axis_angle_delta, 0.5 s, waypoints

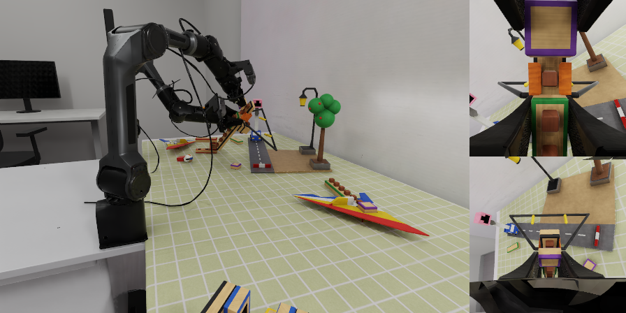R 386 11 252, 65 37 -66, -13 -81 -58, 30. L 395 60 181, 99 -6 -14, -13 -81 -57, 31. Camera 32 -842 319, 35 89 -28, 93 -36 1

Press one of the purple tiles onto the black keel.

right position: 0.4 0.1 -0.2; rotation: -0.60 0.75 -0.27 0.2; gripper: 0.0
left position: 0.0 0.0 0.3; rotation: 0.15 -0.82 -0.56 0.5; gripper: 0.0
